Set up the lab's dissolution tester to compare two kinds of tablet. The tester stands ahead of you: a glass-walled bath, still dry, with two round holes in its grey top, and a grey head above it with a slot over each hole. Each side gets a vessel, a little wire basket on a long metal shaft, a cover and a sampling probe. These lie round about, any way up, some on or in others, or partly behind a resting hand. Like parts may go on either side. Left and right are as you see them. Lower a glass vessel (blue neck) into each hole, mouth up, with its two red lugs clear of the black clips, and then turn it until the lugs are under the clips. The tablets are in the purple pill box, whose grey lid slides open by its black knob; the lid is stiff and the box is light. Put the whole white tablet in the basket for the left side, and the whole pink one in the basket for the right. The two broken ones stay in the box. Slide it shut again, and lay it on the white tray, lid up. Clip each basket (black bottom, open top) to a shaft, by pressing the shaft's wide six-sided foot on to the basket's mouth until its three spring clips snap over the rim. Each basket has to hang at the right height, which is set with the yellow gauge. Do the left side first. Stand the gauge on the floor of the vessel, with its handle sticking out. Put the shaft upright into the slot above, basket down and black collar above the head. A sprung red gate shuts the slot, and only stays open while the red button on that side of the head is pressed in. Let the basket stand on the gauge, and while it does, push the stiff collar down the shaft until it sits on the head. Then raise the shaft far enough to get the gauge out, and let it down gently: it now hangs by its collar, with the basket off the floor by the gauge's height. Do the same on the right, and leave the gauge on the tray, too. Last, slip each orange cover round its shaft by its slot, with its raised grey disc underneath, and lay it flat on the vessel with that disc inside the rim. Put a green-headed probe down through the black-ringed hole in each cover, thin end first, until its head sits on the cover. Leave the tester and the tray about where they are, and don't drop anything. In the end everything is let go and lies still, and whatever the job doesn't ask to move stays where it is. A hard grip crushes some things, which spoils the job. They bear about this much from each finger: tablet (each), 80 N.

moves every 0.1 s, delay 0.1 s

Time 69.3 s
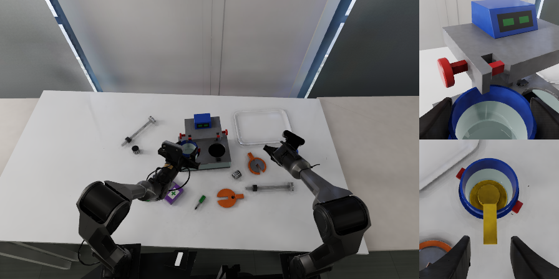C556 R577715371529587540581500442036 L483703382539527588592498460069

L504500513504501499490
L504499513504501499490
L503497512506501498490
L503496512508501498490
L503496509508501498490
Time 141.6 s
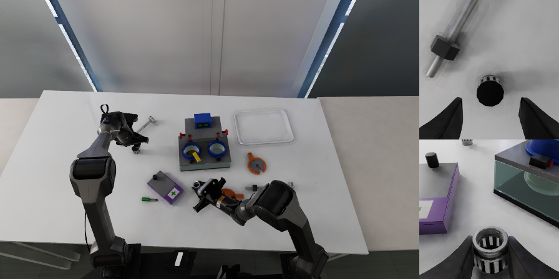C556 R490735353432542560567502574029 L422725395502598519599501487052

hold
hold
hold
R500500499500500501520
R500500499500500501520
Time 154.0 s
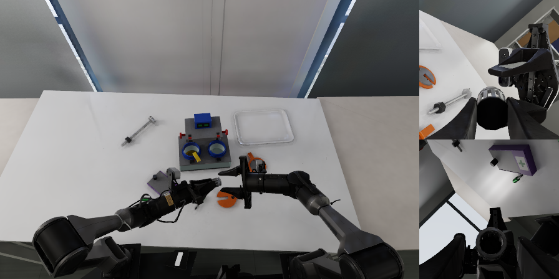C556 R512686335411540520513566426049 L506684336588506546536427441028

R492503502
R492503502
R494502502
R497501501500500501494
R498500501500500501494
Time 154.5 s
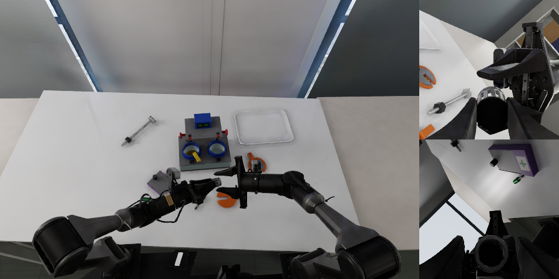C556 R509687336411540520513566426047 L506684336588506546536427441028

R499500500500499500492
R499501499500499500495
R499500499500499500493
R500501498500499500495
R500500498500500500480
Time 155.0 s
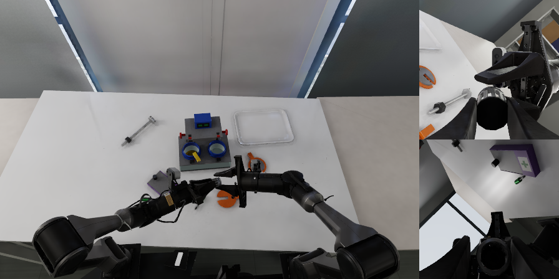C556 R509687336410539521512566426036 L506684336588506546536427441028

R500500498500500500482
R500500499499500500489
R500500499500500500489
R500500499500500500489
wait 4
L500500499500500500516
L500500499500500500516
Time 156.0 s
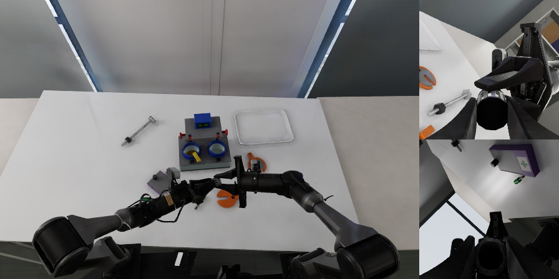C556 R508688336410540520513566426028 L506684336588506547536427441030

L500500499500500500511
hold
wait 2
L489500496
L478500491
L471498486
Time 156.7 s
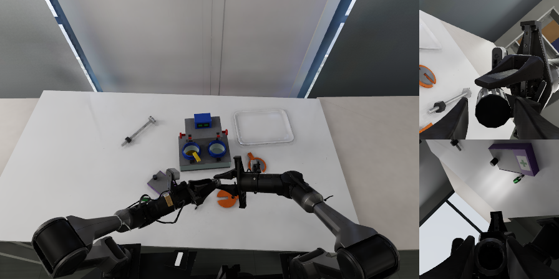C556 R508688336410540520513566426028 L504685335588506547536428441043

L471497483500500500500
L481497488
L491498494
R501511507504501495490 L497498498
R502522513509502489490 L499498499
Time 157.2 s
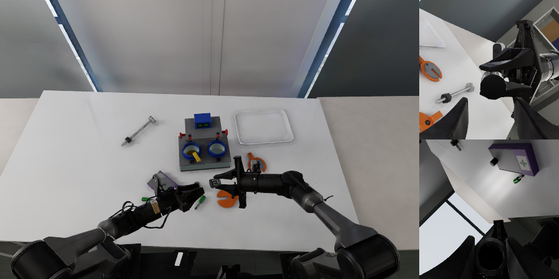C556 R508688336411540520513566426028 L496684330588507547537428441043

R504531518514502483490 L499498499
R506537519515501480490 L499498499
R507537518516500479490
R508536518516499479490
R509534517516498479490
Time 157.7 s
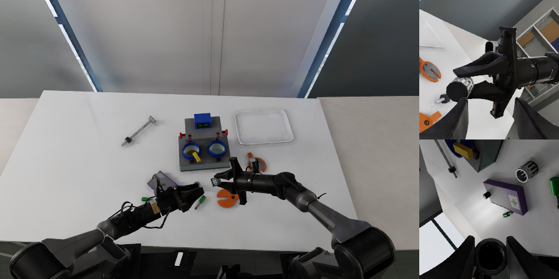C556 R510698342421554531526574438028 L496684330588506547536428441043

R510533516515498479490
R511530515515497478490
R512529514515497478490
R513527514515496478490
R514526514515496477490
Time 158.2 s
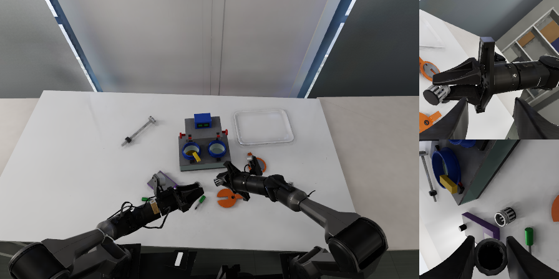C556 R514709348437566541548574454028 L495684330588506547536428441043

R515524514515495477490
R515522514515495477490
R515520513515494477490
R515518513515494477490
R515516512514493477490
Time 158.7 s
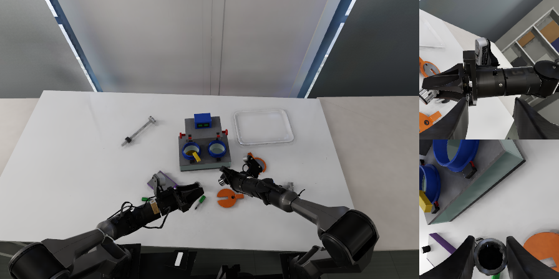C556 R519718353456573552572563472028 L495684330588506547536428441043

R514514512514493477490
R514512511514493476490
R514510511513494477490
R514508511513494477490
R514506511513494477490
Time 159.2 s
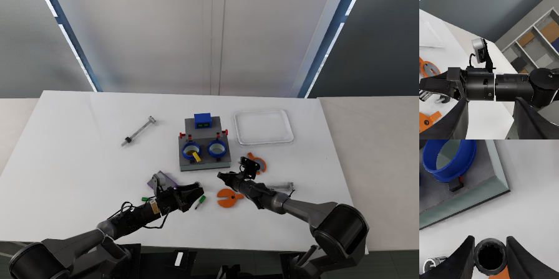C556 R524721356471574561588545487028 L495684330588506547536428441043

R513504511513494477490
R513503511513494477490
R512502510513494477490
R511500510514493478490
R508508508511494482490
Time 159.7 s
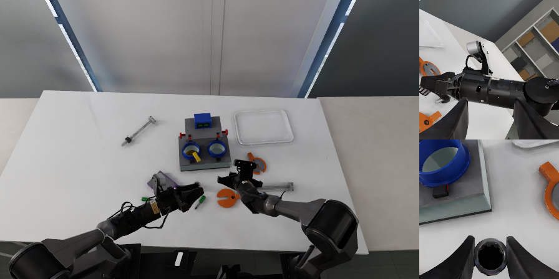C556 R528722359487570570598519499028 L495684330588506547536428441043

R506515506508496487490
R503516504505497492490
R502515503503499496490
R501513503502499497490
R500512503502499498490
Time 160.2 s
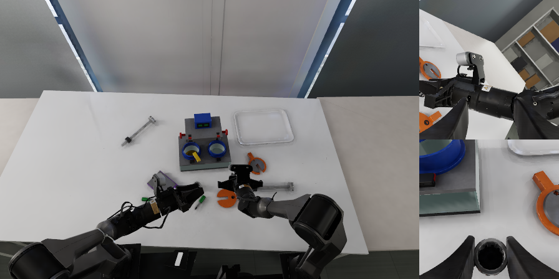C556 R530728360493566575600506504028 L495684330588506547536428441043

R500511502502499498490
R500510502
R501506502
R501507502
R501507503
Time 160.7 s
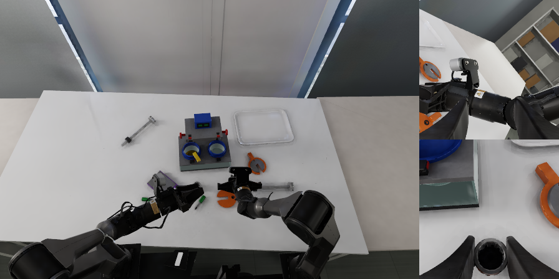C556 R530731360493566575600506504028 L495684330588506547536428441043

R501506503
R500504502
R501502502
R501501502
R501501502
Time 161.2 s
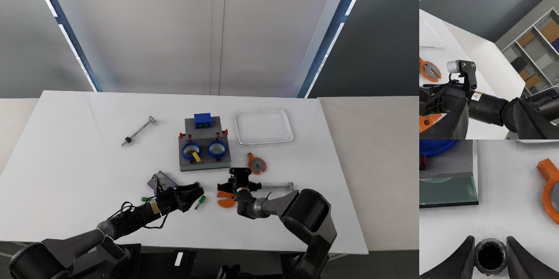C556 R530733361493566575600506504028 L495684330588506547536428441043

R501501502
hold
R501500501501499499521
R500500500500500500521
R500501500500500500514
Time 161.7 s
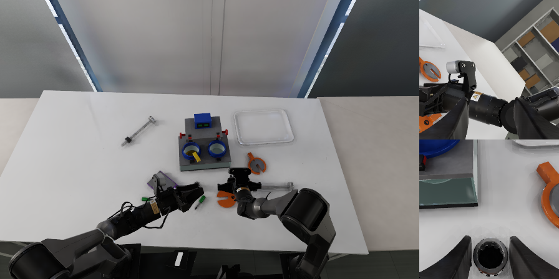C556 R530733361493565576600504506041 L495684330588506547536428441043

hold
hold
hold
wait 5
L487499494
L474498486
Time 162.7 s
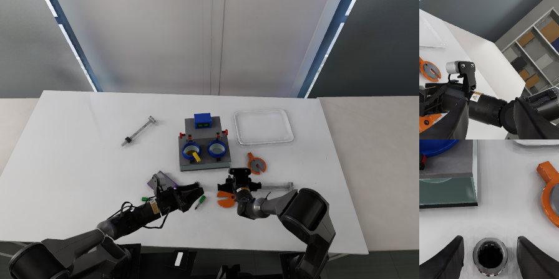C556 R530733361493565576600504505048 L495683330588506547536428441043

L468499481
L474499486500500502500
L481497494501500502500
L487494503503498501500
L491492508504497501500
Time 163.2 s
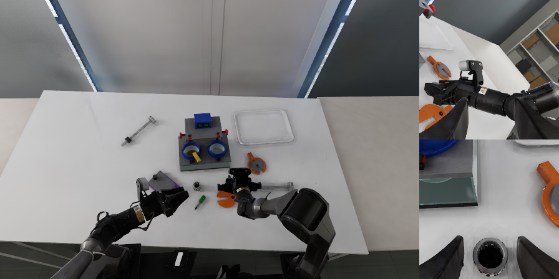C556 R530733361493565576600504505048 L483683328586507551540429442043

L492490510505496500500
L492488512506495500500
R500488492 L491487513507494501496
R500475485 L491487513507495501500
R488470483499496503505 L490488514507494502500
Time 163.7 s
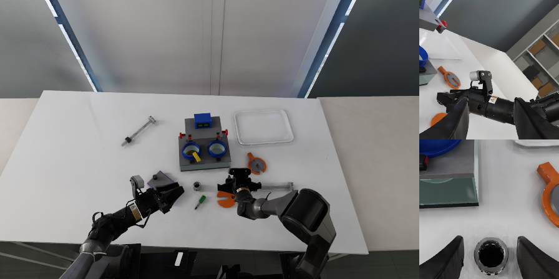C556 R530732360493565576600504506048 L479681331582506556545432442041

R476473486498493506505 L490489514506494502500
R463481490497489509511 L491490512506495502500
R455484493497488510509 L491491511505495502500
R454486495498488511500 L492492510505495502500
R452485494498486510508 L493492509505496502500
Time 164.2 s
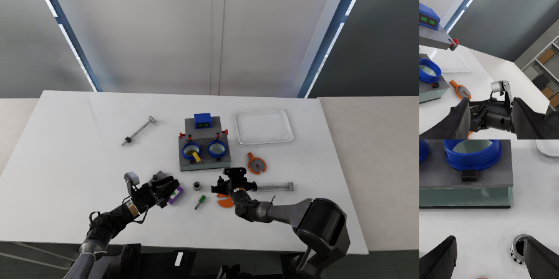C556 R520724356481565573598512516061 L476679335578504563550436442040

R452485493497485510508 L492492509505496502500
R451486492497485509500 L492491510505495502500
R451487488496484508508 L492491509505496502500
R452488486496484507508 L492492509504496502500
R455489485496484506500 L492492509504496502500
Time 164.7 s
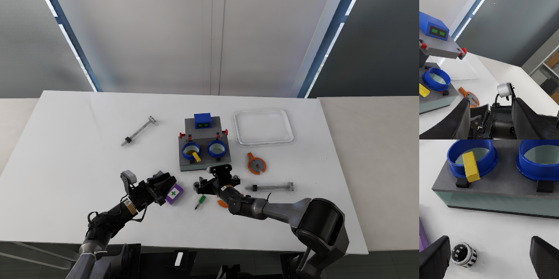C556 R502719354459563566591524533074 L472678338574504567555439443040

R456489482495483505508 L493492508504496502500
R456490480495482503508 L492492508505496502500
R460491480495483502500 L492492508504496502500
R461494478495482499508 L483490513506491504500
R462496475495481497508 L475488518507488506500
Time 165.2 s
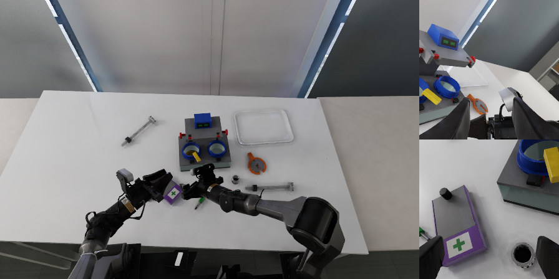C556 R485716347443564551580531551086 L469677341570503572560442445040

R471497479496484496500 L477490516507489505500
R476501480497485493500 L472491517507487507500
R478504481497484491500 L466492518507485508500
R482504485498487491500 L470492516506486507500
R487508489499489488500 L468492514505486508500
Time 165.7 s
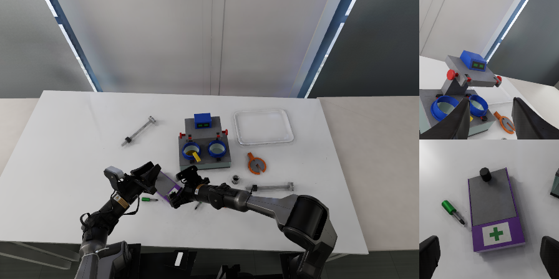C556 R474717340439571534569529566092 L458675347555502583573450453040

R491512492501490485500 L464493514505484509500
R494511495501492487500 L468493512505486508500
R499513500503494485500 L465494510504486509500
R501515505505495483500 L461494509504484510500
R501512507505497486500 L467494508503487508500
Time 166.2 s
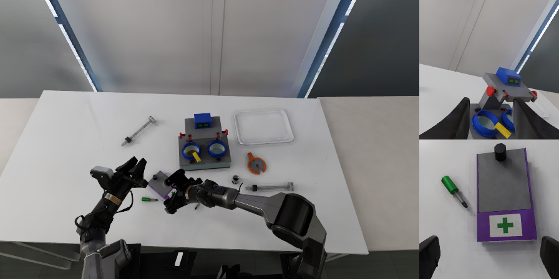C556 R471722338449582527565515575092 L445674351537503593586460467040

R500514509504498489500 L466496506503486509500
R497516511504499492500 L461497505502485510500
R496513510503499494500 L465498504501486510500
R498506506502500496500 L463500502500486510500
R499499503 L460501501499485511500
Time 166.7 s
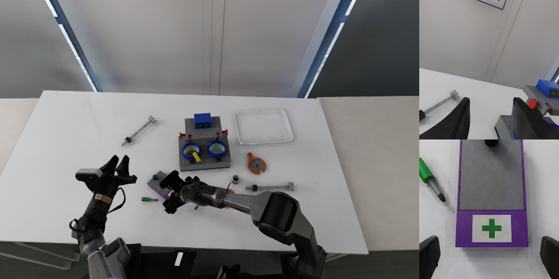C556 R471730341461587530563502577092 L431674353517504598594471485040

R498496501 L465501501499487509500
R498495501 L464504499497487510500
R498496501 L460507498496486511500
R499496501 L463507498496487510500
R499497500 L463511497493489510500
